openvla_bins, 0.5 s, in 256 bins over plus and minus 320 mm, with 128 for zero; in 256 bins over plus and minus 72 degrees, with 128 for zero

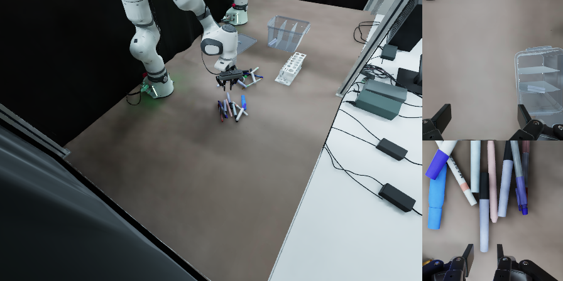R 100 -320 1160, 5 56 83, -99 14 -3, 34. L 690 -1107 1151, 9 50 86, -61 71 -35, 88. Camera 862, -6 -55 -83

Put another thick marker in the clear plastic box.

126 131 134 128 128 128 100 128 128 128 128 128 128 255
